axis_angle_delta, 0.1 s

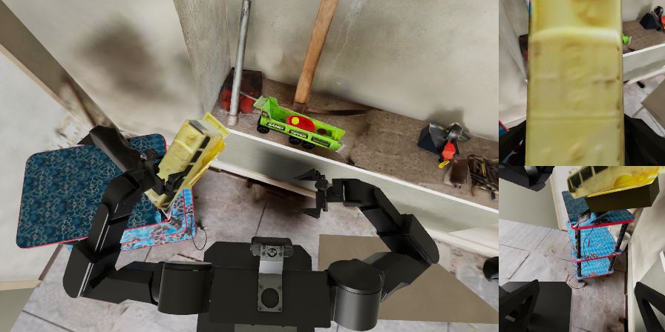R 276 -97 364, 4 93 -37, 100 -4 2, 99. L 339 292 411, 64 -58 -51, -62 -78 9, 81. Camera 46 52 1170, 37 1 -93, 3 -100 1

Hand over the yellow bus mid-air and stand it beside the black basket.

right position: 0.0 0.0 0.0; gripper: 10.0
left position: 0.7 3.4 1.3; rotation: -0.08 0.14 0.99 7.5; gripper: 4.0
